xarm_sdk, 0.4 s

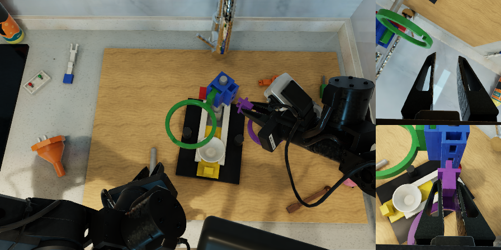R 448 6 181, 36 78 -51, 90 -43 0, 12. L 288 154 192, 76 4 -65, -42 80 -43, 19. Camera 194 62 706, 34 10 -93, 27 -96 0
right.set_servo_cartesian([447.9, 6.4, 181.4, -179.5, -59.1, 64.4])
right.set_gripper_position(107)
left.set_servo_cartesian([287.9, 154.0, 191.8, -146.2, 38.5, -130.0])
left.set_gripper_position(175)

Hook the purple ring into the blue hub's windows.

right.set_servo_cartesian([453.9, 5.3, 183.3, -182.3, -60.7, 66.8])
right.set_gripper_position(0)
left.set_servo_cartesian([287.9, 154.1, 191.8, -146.3, 38.5, -130.0])
left.set_gripper_position(180)
